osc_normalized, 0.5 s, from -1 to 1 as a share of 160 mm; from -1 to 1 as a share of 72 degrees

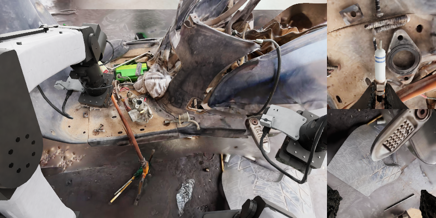R 161 -308 129, 16 -13 -98, 77 -61 20, 79. L 352 156 52, 4 -2 -100, 96 -27 5, 11. Camera 29 23 556, 50 -8 -86, -8 -100 4

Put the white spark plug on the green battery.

[0.000, 0.000, 0.000, 0.000, 0.000, 0.000, -0.67, 0.242, -0.087, 0.131, 0.092, -0.081, -0.508, 0.92]
